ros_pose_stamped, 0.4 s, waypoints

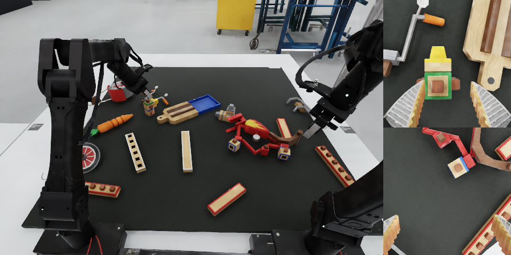R 241 -314 204, 18 17 -97, 72 -69 1, 80. L 534 224 112, 34 -38 -86, -69 -72 4, 40. Camera -195 -3 566, 75 4 -66, 4 -100 -1
right_pose: {position: {x: 0.2413, y: -0.3141, z: 0.2039}, orientation: {x: -0.912, y: -0.392, z: -0.117, w: 0.044}}
right_gripper: {position: 0.0800}
left_pose: {position: {x: 0.5340, y: 0.2241, z: 0.1123}, orientation: {x: 0.898, y: -0.352, z: 0.236, w: 0.117}}
left_gripper: {position: 0.0403}

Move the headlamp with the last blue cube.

right_pose: {position: {x: 0.2422, y: -0.3145, z: 0.2016}, orientation: {x: -0.912, y: -0.391, z: -0.113, w: 0.048}}
right_gripper: {position: 0.0801}
left_pose: {position: {x: 0.5426, y: 0.2294, z: 0.1092}, orientation: {x: 0.897, y: -0.355, z: 0.245, w: 0.095}}
left_gripper: {position: 0.0391}
